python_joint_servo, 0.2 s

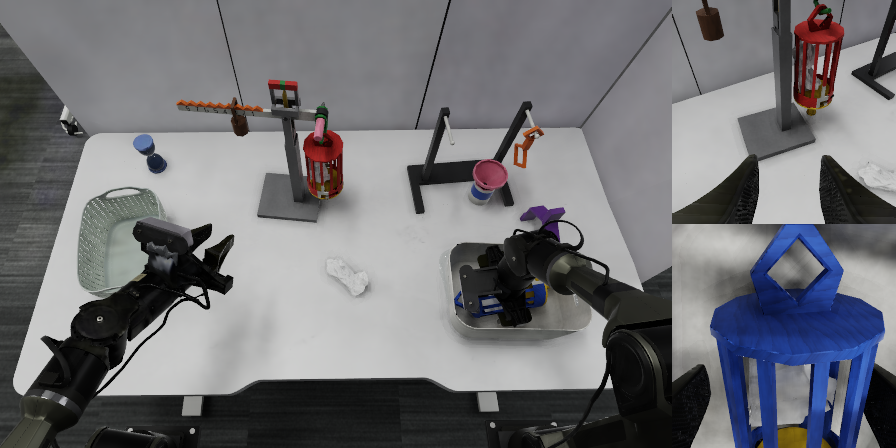R joints 7 97 -45 -8 43 -88, 260 -289 44, 1 -6 -100, 98 18 0, 84. L joints -8 57 -30 -74 18 86, 295 192 244, 78 -42 -46, -47 -88 0, 33. Camera -1 11 857, 46 0 -89, -1 -100 0
right.servo_j([0.115, 1.688, -0.784, -0.133, 0.748, -1.538])
right.gripper.move(0.084)
left.servo_j([-0.146, 0.990, -0.521, -1.298, 0.311, 1.495])
left.gripper.move(0.033)

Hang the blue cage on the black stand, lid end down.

right.servo_j([0.110, 1.697, -0.784, -0.132, 0.740, -1.527])
right.gripper.move(0.085)
left.gripper.move(0.034)
